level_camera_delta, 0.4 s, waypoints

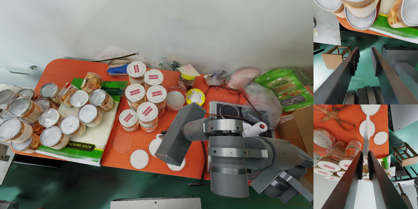R 29 563 143, -32 93 18, -49 0 -87, 9. L -538 617 74, 0 100 -3, 100 0 5, 23. Camera 781, 1 91 42, 100 -1 0

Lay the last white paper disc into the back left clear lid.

R500500500500500500494 L645495532521515497499
